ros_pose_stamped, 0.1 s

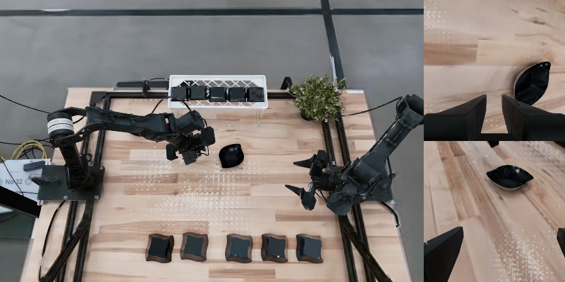R -2 -251 115, 35 79 -51, 91 -41 0, 79. L 109 47 59, 3 -51 -86, 15 -85 51, 18. Camera -303 10 1049, 41 0 -91, 0 -100 0
right_pose: {position: {x: -0.0023, y: -0.2515, z: 0.1148}, orientation: {x: -0.729, y: -0.471, z: -0.417, w: 0.270}}
right_gripper: {position: 0.0795}
left_pose: {position: {x: 0.1089, y: 0.0474, z: 0.0591}, orientation: {x: 0.961, y: 0.075, z: -0.004, w: 0.268}}
left_gripper: {position: 0.0181}

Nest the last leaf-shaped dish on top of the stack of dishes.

right_pose: {position: {x: -0.0024, y: -0.2513, z: 0.1150}, orientation: {x: -0.730, y: -0.470, z: -0.417, w: 0.270}}
right_gripper: {position: 0.0798}
left_pose: {position: {x: 0.1035, y: 0.0210, z: 0.0685}, orientation: {x: 0.949, y: -0.023, z: -0.011, w: 0.315}}
left_gripper: {position: 0.0186}
